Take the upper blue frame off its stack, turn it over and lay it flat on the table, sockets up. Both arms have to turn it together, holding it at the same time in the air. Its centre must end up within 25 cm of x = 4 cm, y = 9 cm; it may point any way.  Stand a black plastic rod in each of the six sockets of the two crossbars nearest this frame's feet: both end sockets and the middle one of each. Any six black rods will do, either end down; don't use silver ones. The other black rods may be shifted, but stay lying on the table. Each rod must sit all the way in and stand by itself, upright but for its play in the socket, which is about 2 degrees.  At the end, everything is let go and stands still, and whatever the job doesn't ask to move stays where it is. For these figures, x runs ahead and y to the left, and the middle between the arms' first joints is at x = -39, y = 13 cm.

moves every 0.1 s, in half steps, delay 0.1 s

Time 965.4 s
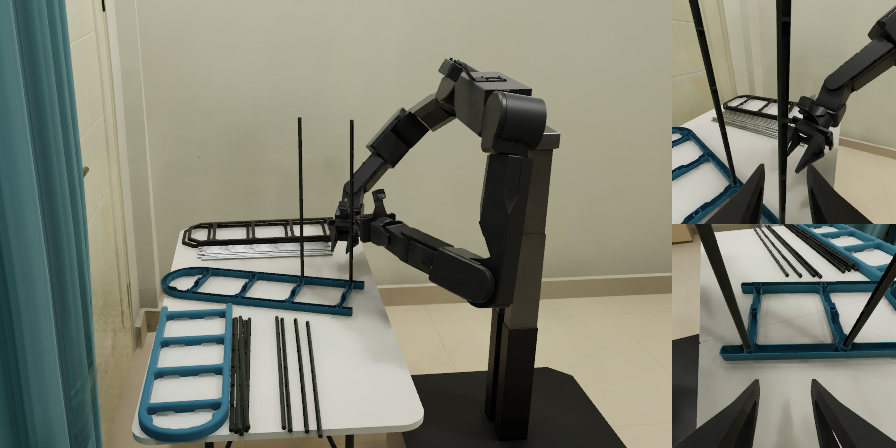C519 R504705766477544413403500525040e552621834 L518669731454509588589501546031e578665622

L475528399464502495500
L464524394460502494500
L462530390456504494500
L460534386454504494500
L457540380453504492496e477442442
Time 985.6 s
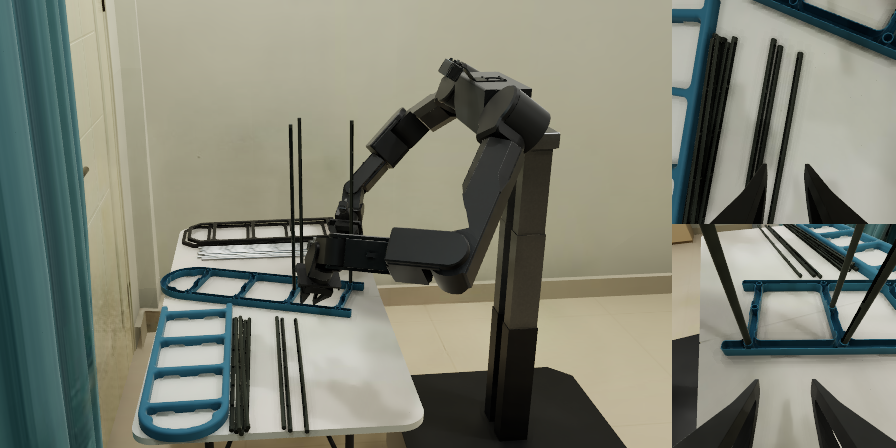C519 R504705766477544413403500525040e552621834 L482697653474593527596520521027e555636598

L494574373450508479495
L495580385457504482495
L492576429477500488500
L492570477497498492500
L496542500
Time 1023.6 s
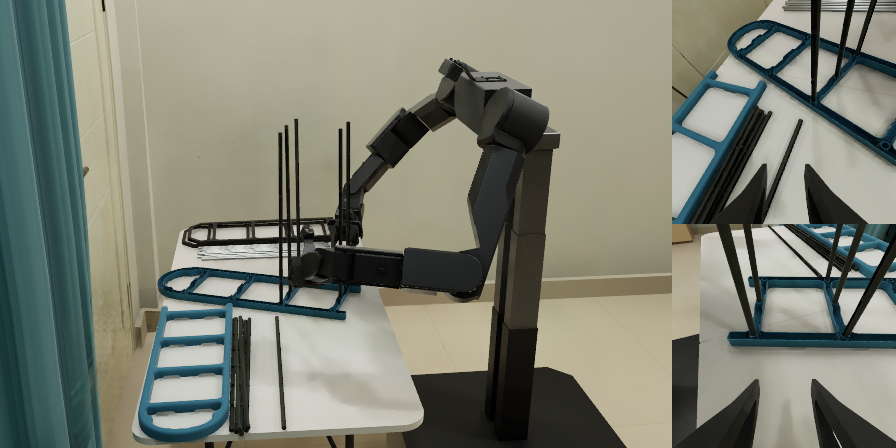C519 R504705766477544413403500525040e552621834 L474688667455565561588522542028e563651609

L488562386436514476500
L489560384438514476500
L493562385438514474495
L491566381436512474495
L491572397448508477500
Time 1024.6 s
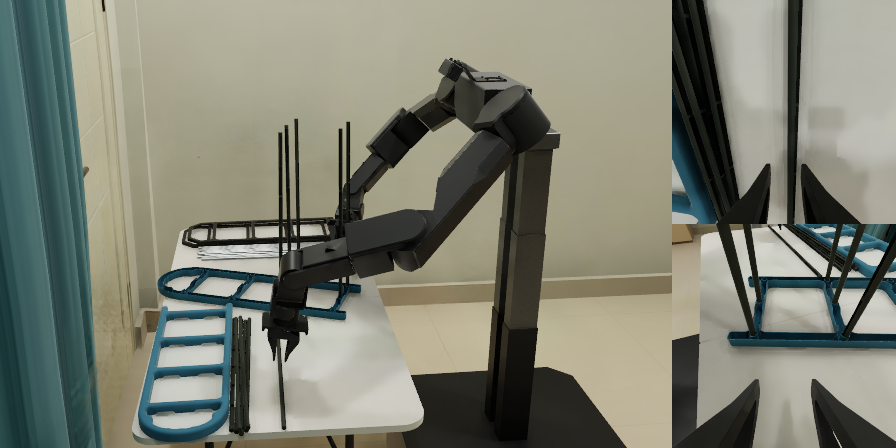C519 R504705766477544413403500525040e552621834 L469716626486599500599514508022e536629611

hold
L498502504
L501504506
L501506506
L501504508
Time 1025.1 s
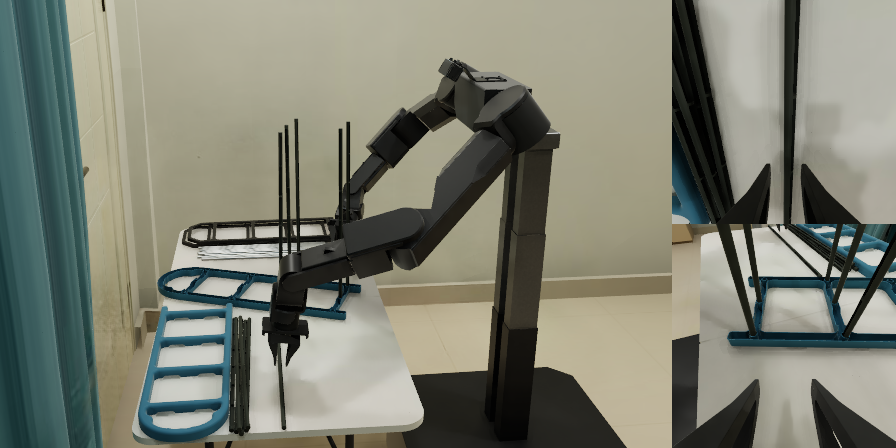C519 R504705766477544413403500525040e552621834 L468716625486599500599514508022e535629612

L502504504
hold
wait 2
L484506499500500504506
L468512497499502506506
L490520501498500500500
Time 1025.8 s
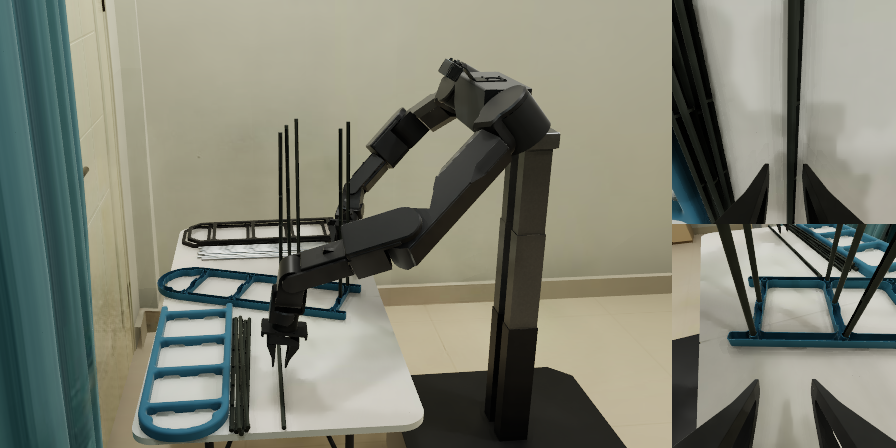C519 R504705766477544413403500525040e552621834 L466718626484599500599516507027e534629613

L516524503499498494500
L522520498
L518516496
L510508497
L504504496
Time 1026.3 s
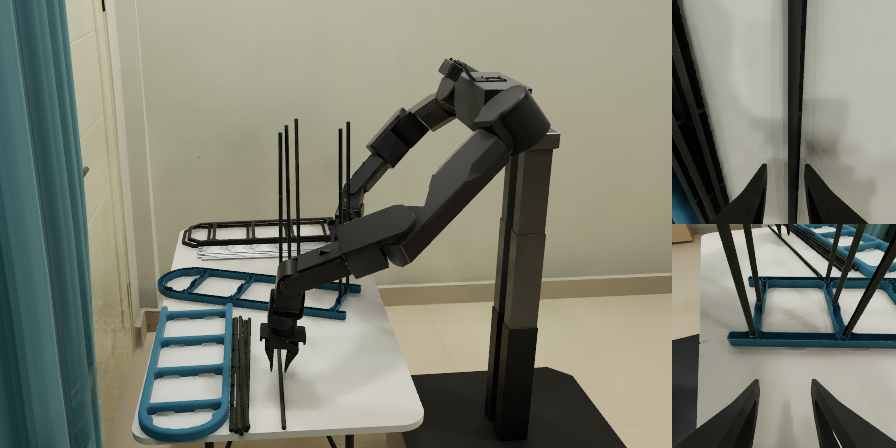C519 R504705766477544413403500525040e552621834 L467720626486599499599514507028e532629616

L504502496
L504504496
L502502498
L502502498
L502502498
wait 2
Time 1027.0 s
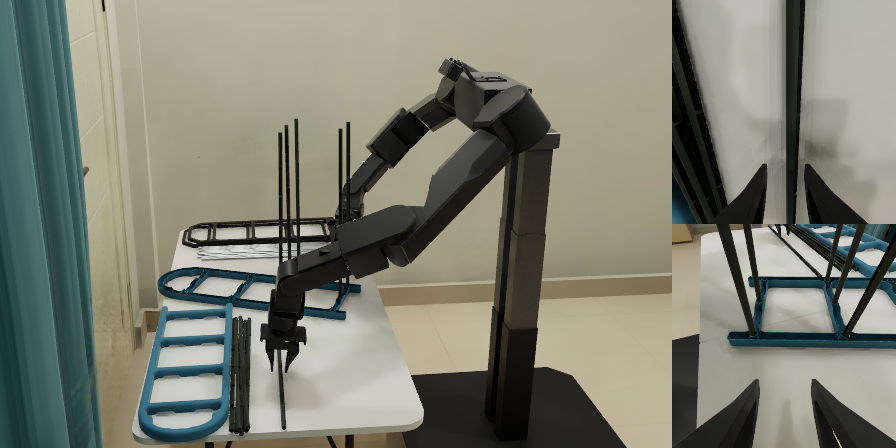C519 R504705766477544413403500525040e552621834 L467721626487599500599513507028e532629616

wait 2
L504506498
L508510497
L514516497
L516514497498500498500
L512510497
L508506497500500498500
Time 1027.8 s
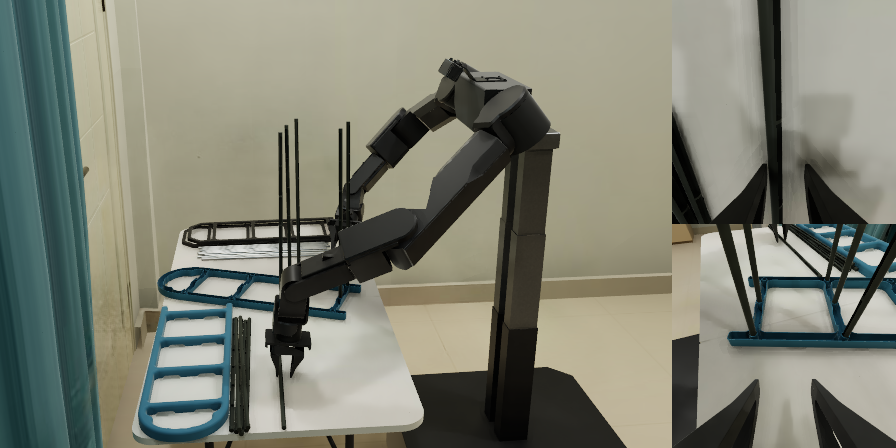C519 R504705766477544413403500525040e552621834 L470724626488599499599512508028e533631616

L510508497
L510510499
L510508501500500498472
L512508501500500498472
L504506500500500500486
L504506498500500500492
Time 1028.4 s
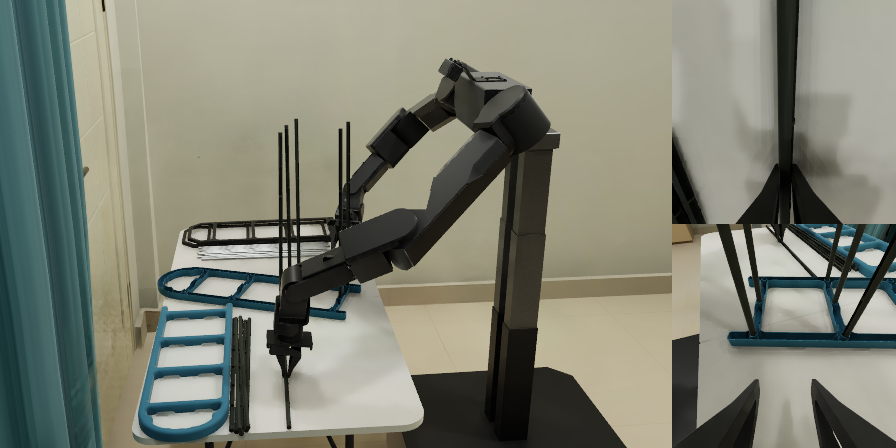C519 R504705766477544413403500525040e552621834 L471725627489599499599511508009e533631616

L504506500500500500492
L504506500500500502492
L504506498
L504506498
L506508499
L504506498
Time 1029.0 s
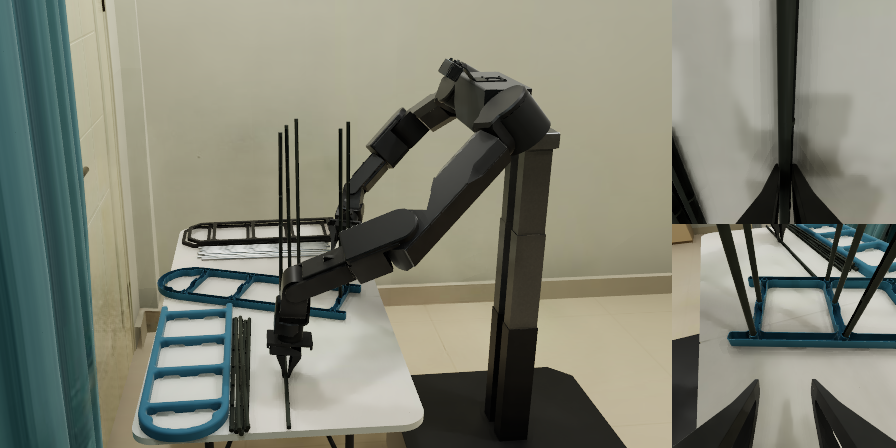C519 R504705766477544413403500525040e552621834 L471724627489599499599511508009e534631615

L504506498
L504506498
L504506500
L504506500
L504506500
L504506498
L504506498
L504506500
L504506500
L508484501
L510462499500500498492
L489438515512494503492
L456420538521486510492
L440412561529484511492
L438410563531480509492
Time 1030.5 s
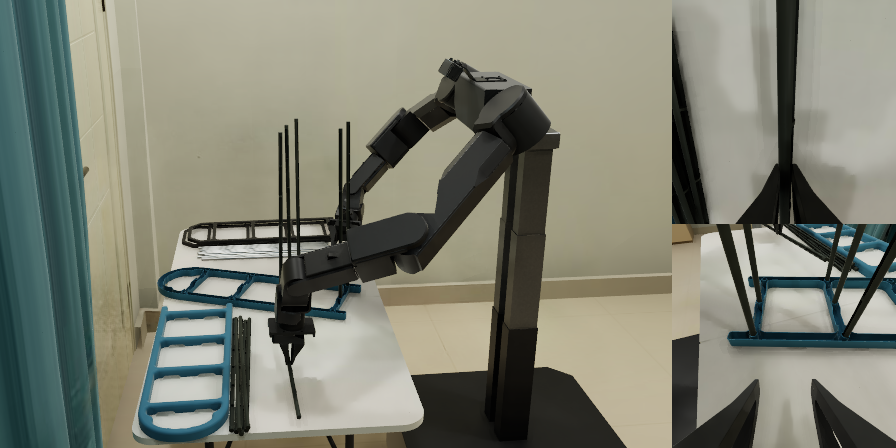C519 R504705766477544413403500525040e552621834 L471714632491599509598507519009e537632612

L429400568537474509492
L427396578543470510492
L425392569549464509492
L428390566553460509492
L433392552555458509492
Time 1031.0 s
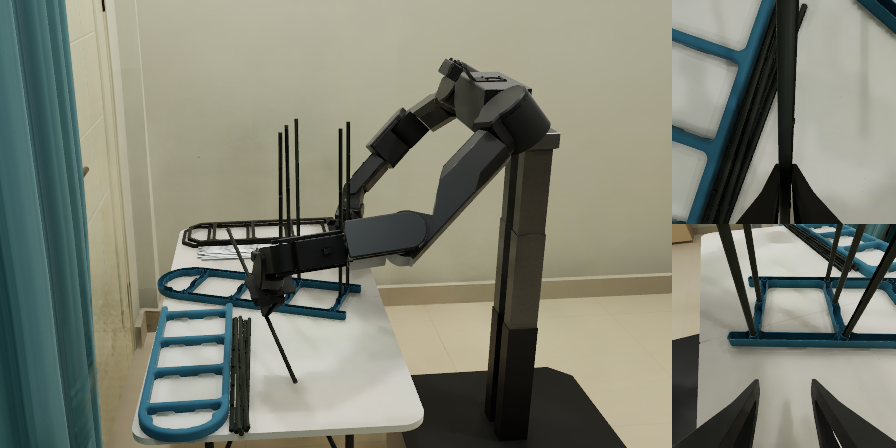C519 R504705766477544413403500525040e552621834 L455689648478588542587498549009e537634614

L439394553557460509492
L454408546558460507492
L462414547559462509492
L482426545559464509492
L496430544561466512492
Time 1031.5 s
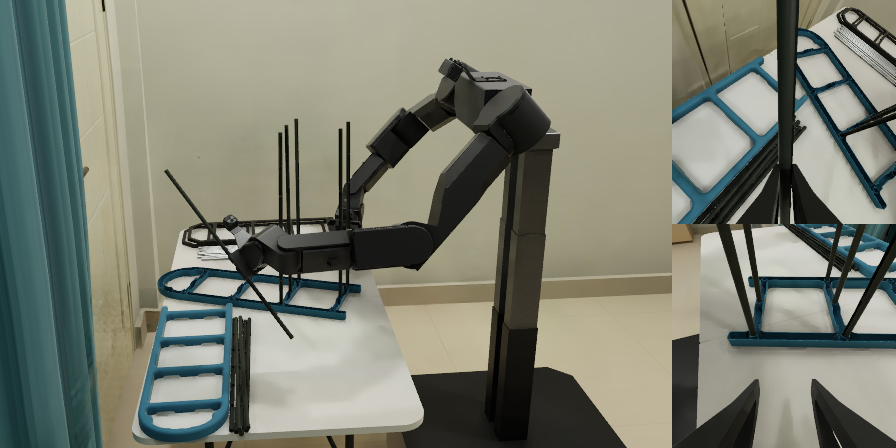C519 R504705766477544413403500525040e552621834 L443667657452555568562467571009e544645621

L534450563561478514492
L565464578563490516492e585598580
L590484587555504517492
L599490585549510519492
L577502559533508513492
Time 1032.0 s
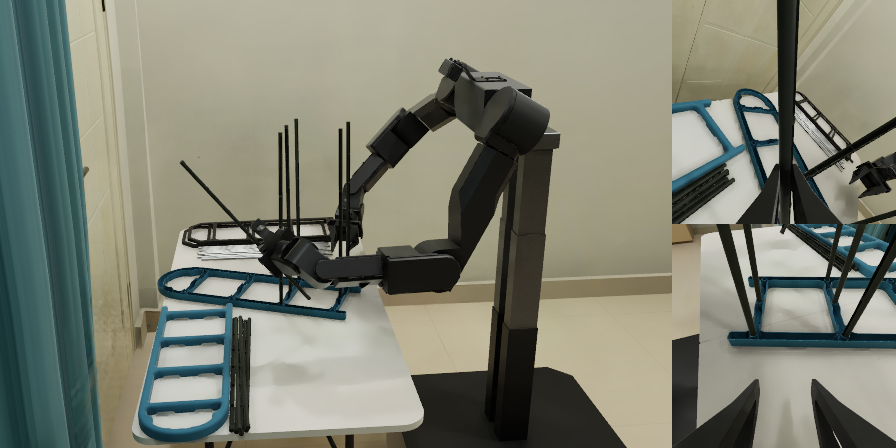C519 R504705766477544413403500525040e552621834 L461663676445510583563440549009e560664634

L556512541525504508492
L530520521514502503492
L513532507
L508536497500498498492
L509544495499498494492
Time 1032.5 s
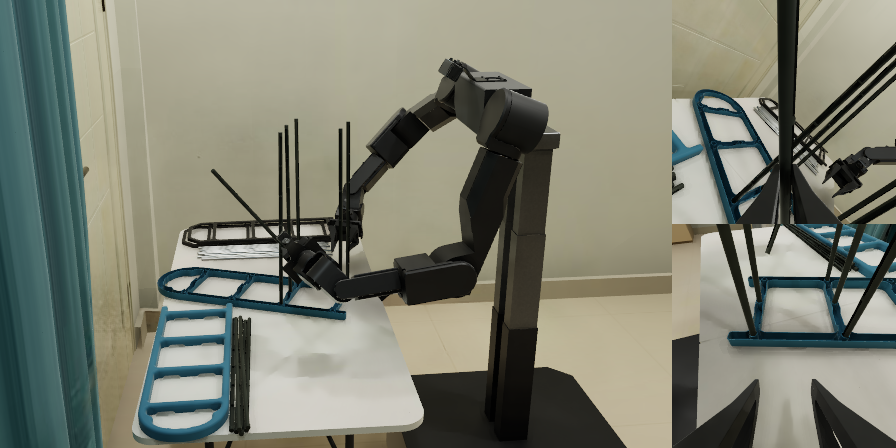C519 R504705766477544413403500525040e552621834 L469669682447499585566437541009e569669640

L507528495
L499510492
L497496494
L497496494
L497494494
L497496494
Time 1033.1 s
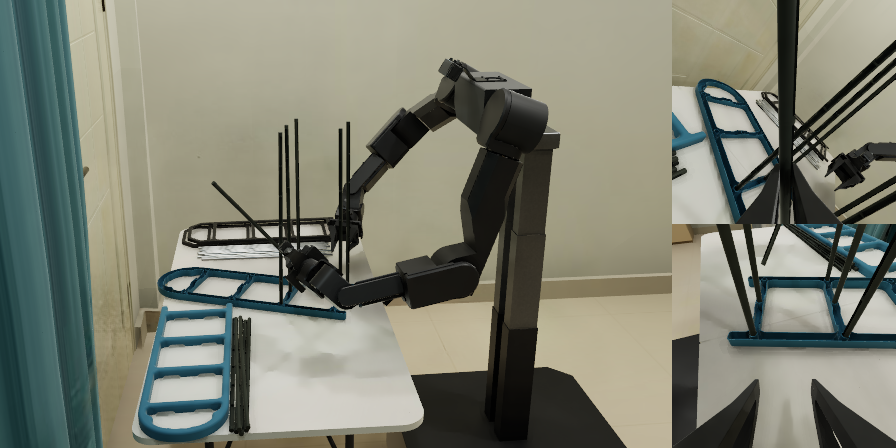C519 R504705766477544413403500525040e552621834 L471673682447500585565436541009e570670640

L496496496
L498496498
L498496498
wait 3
L504510500502500500492
L508520501504500498492
L508530497506498497492
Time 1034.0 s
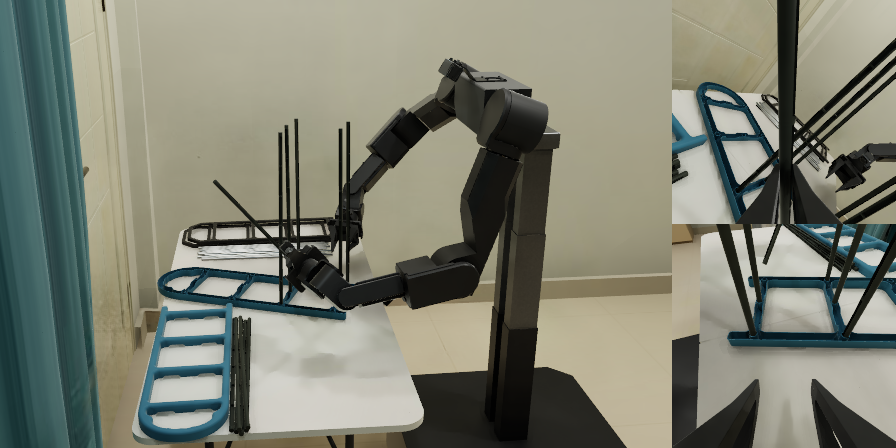C519 R504705766477544413403500525040e552621834 L471673681446498584566436541009e570670640

L509530495506498499492
L509532495506498497492
L509530495506496497492
L506522497
L506514501
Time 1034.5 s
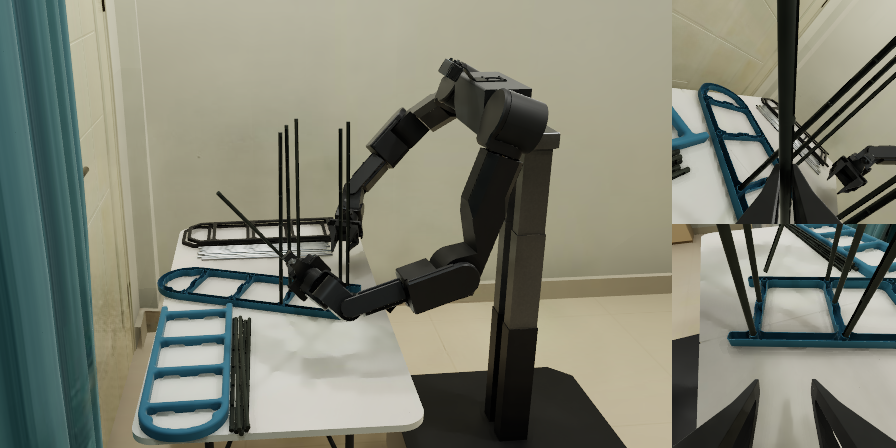C519 R504705766477544413403500525040e552621834 L472678680444494583565435539009e571670640

L504506500
L502504500
L502504502
L502504502
L502504500
L502504500
L502504500
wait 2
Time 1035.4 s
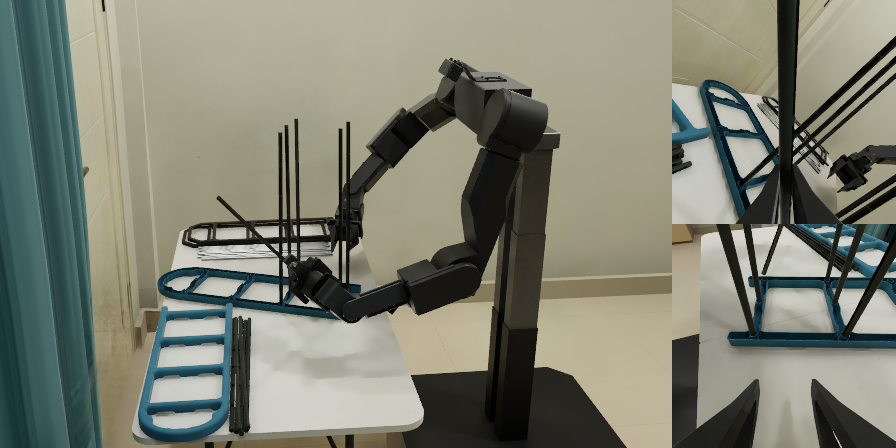C519 R504705766477544413403500525040e552621834 L472679680444495583565434539009e572670640

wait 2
L502508498
L502514496502498498492
L500518496
L500516496500498498492
L498512496
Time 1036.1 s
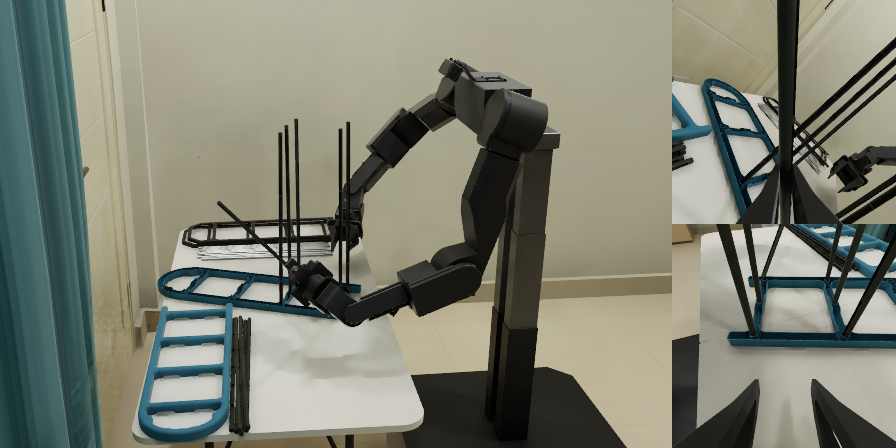C519 R504705766477544413403500525040e552621834 L473681679443494582563433539009e572670640

L496508496500498498492
L496508496498498498492
L496510496496498498492
L498508498
L498504500
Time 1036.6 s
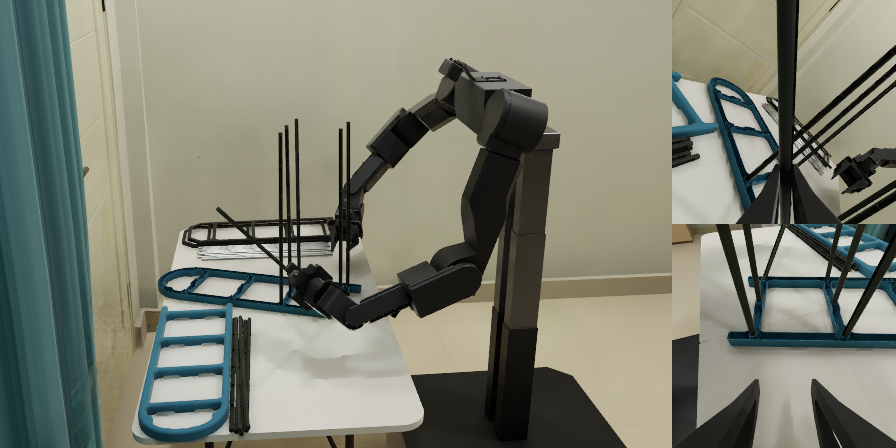C519 R504705766477544413403500525040e552621834 L472683678441494581562433540009e572670640

L498504500
L498504498
hold
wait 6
L508486519493508511492
L515470538486516523492
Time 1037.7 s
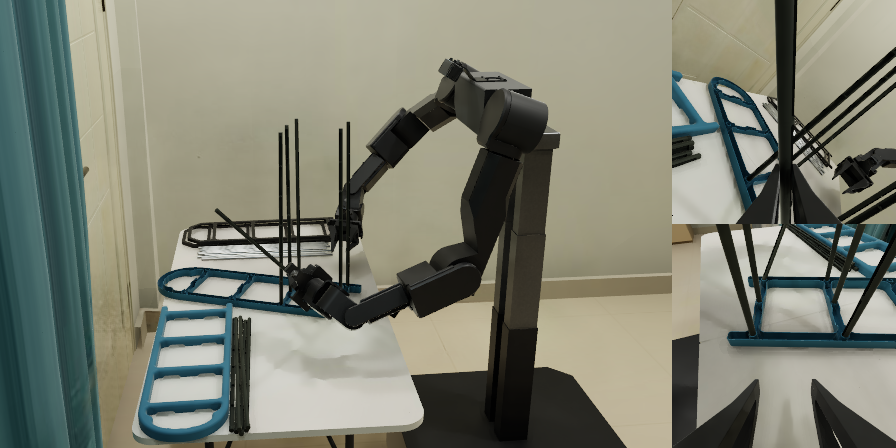C519 R504705766477544413403500525040e552621834 L472682679443495582564435541009e571670640

L529464539485518529492
L543464536489518533492
L551468535489516533492
L553472537487514533492
L557478539485508533492
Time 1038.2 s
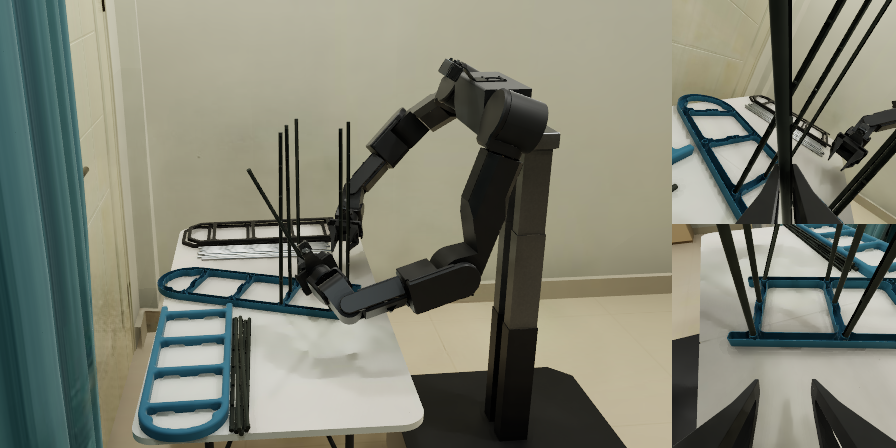C519 R504705766477544413403500525040e552621834 L481674688458492590585463537009e573671641

L559484540485502529492e555518517
L561488538485500527492e562518508
L565492538479504528492
L555502531482502522492
L550508529486500519492e549508490
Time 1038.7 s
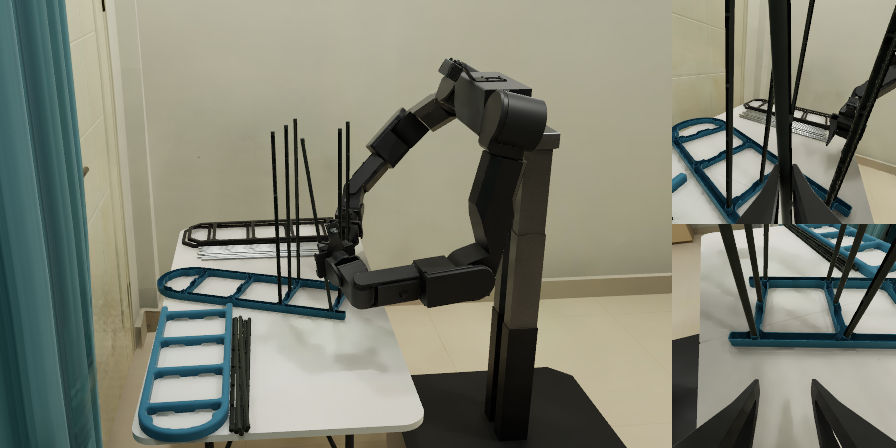C519 R504705766477544413403500525040e552621834 L493671696460495592592491539009e582674644

L540514520491500513492e541500466
L541520512487506511492
L524516502495502506492
L518512506
L514518505e505494470
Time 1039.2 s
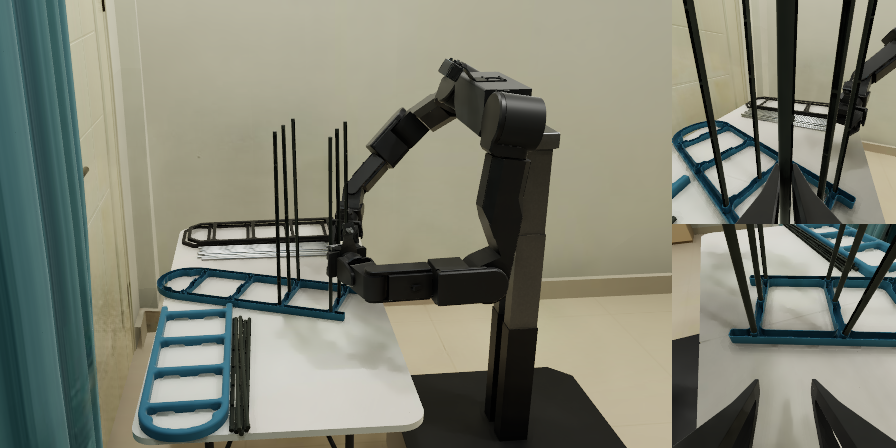C519 R504705766477544413403500525040e552621834 L497674698459496591591500541009e588674641

L514524503e503492464
L516524497496504496492
L512524499496504496492
L512524499496502496492
L510524501495502493492
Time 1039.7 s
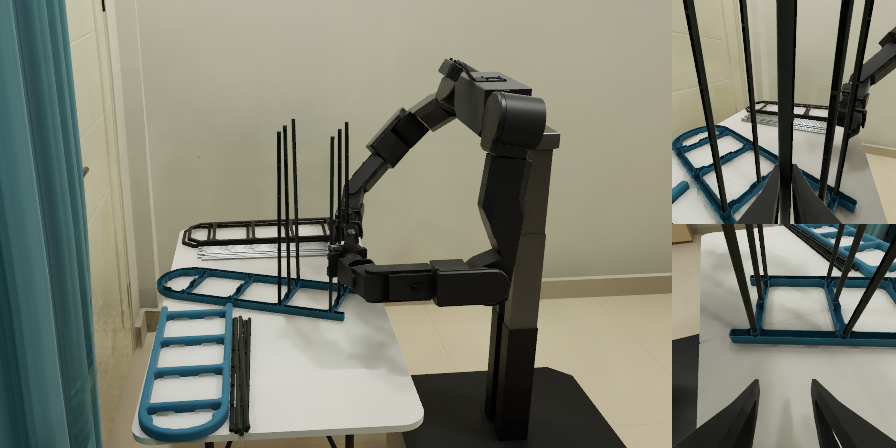C519 R504705766477544413403500525040e552621834 L498674699459494591591502541009e588673638

L510524501495502493492
L510522499497502494492
L510522499497502494492
L510522499497502494492
L510522499497502494492
L510522499497502494492
L510522499497502494492
L510522499497502494492
L510522499497502494492
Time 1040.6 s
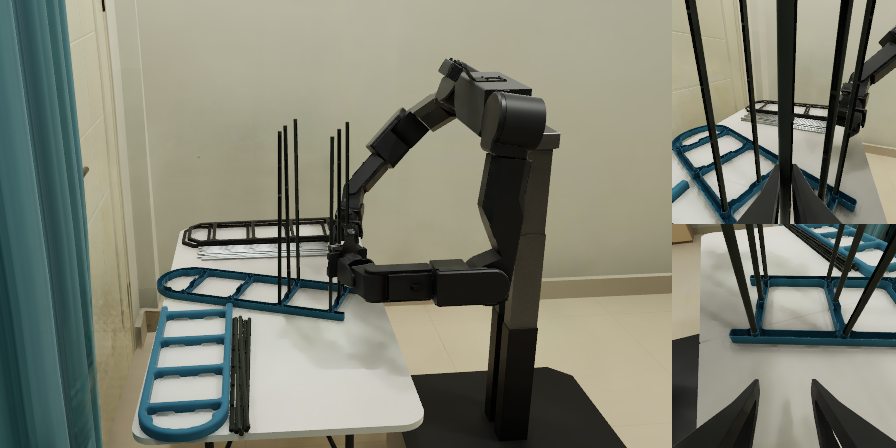C519 R504705766477544413403500525040e552621834 L498674699459495591591502541011e588673637

L510522499496502496524
L510522499496502496524
L510518499499502494519
L504492502
L499486506
L500488504
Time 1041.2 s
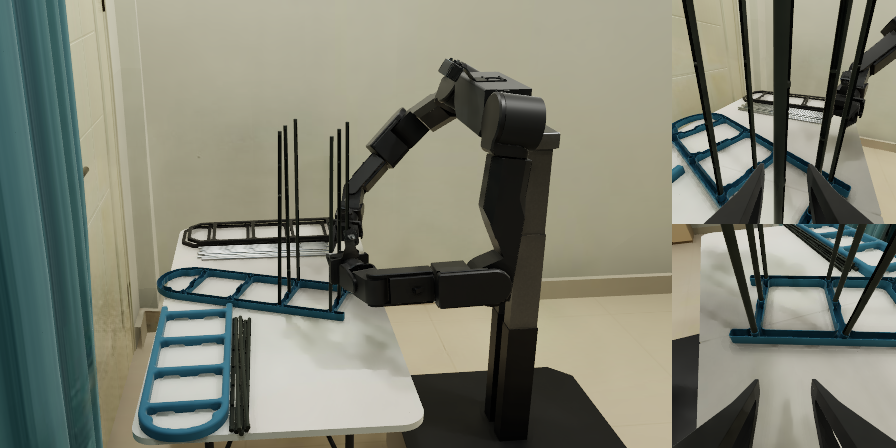C519 R504705766477544413403500525040e552621834 L499679698460499591591499540032e589673636

L500490504
L508494483
L518494461
L526502434
L530506416
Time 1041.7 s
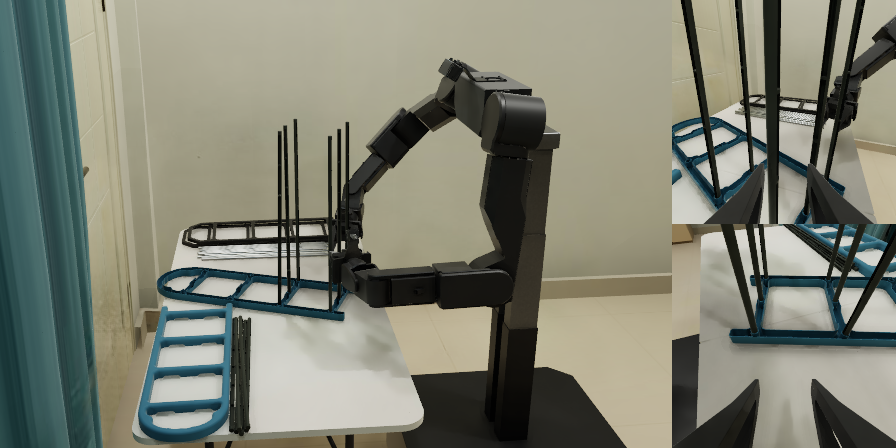C519 R504705766477544413403500525040e552621834 L502677694462497592592498538032e591671631

L531498402496496502511e536470413
L532488394498496502511e535460403
L538492393492502499518
L535488403496500500513
L523486422498498502512
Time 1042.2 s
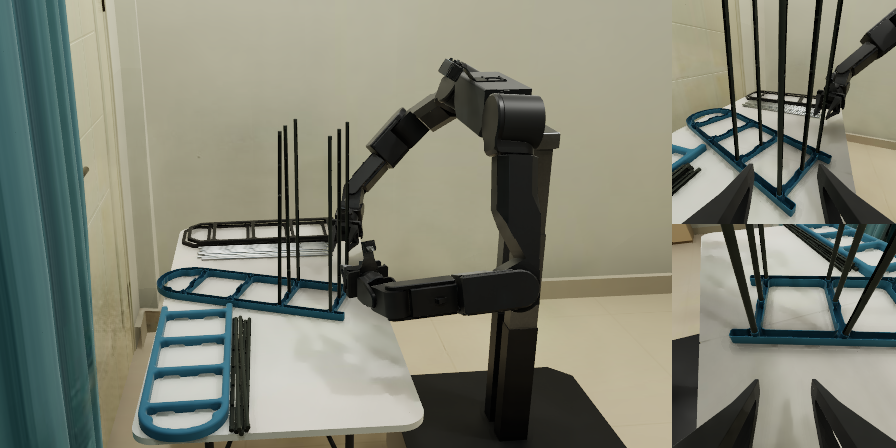C519 R504705766477544413403500525040e552621834 L511675670461496592592499539054e598664614

L518488435496498502507e518458437
L507492467e508470455
L511506491494504497500
L505502507
L503500506
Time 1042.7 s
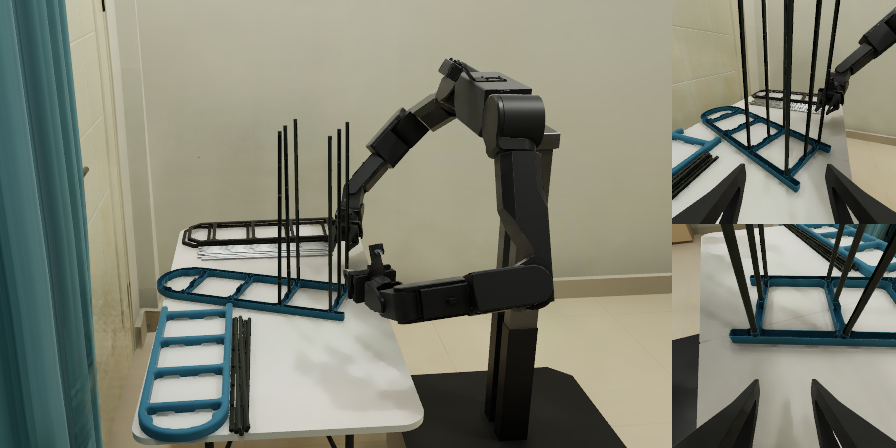C519 R504705766477544413403500525040e552621834 L512673661460498592592500540060e601658605

hold
L502500504
L502500504
hold
hold
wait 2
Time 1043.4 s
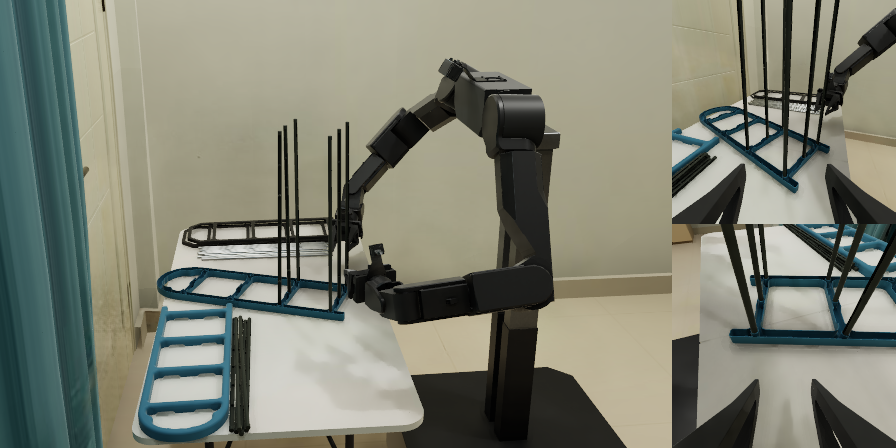C519 R504705766477544413403500525040e552621834 L513673661460498592592499540060e601659605

hold
hold
hold
hold
hold
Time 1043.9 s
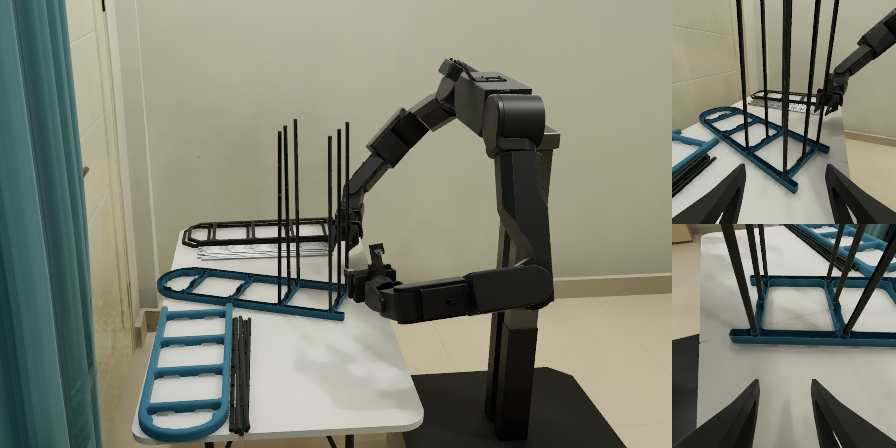C519 R504705766477544413403500525040e552621834 L513673661460498592592499540060e601659605

hold
hold
hold
hold
hold
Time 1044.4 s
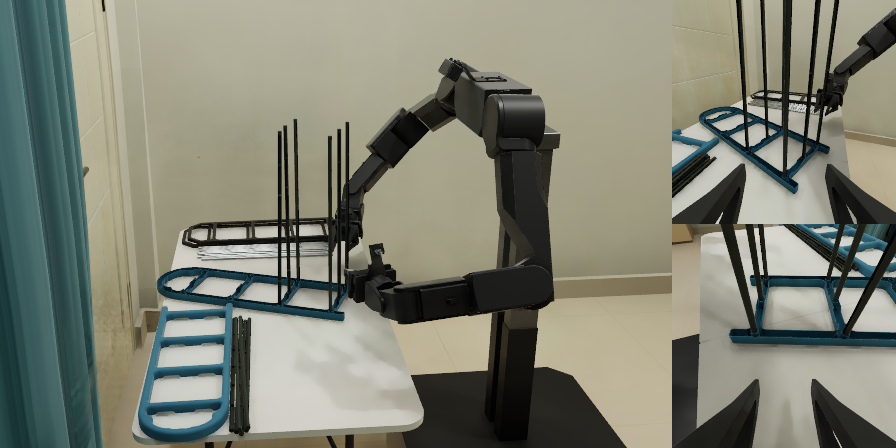C519 R504705766477544413403500525040e552621834 L513673661460498592592499540060e601659605

done
